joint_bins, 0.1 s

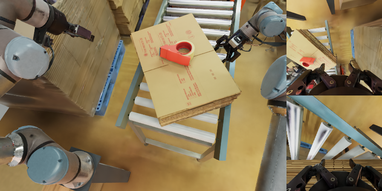R joints 90 -28 49 -88 -56 -128, 748 -117 851, -33 57 -76, -85 -52 -2, 87. L joints 74 -114 117 -121 -89 -6, 453 412 1210, 46 -11 -88, 17 98 -3, 88. Camera 70 -5 1616, 41 26 -87, 29 -95 -15

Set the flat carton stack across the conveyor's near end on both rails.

128 128 128 128 128 128 254 128 140 134 109 122 137 255
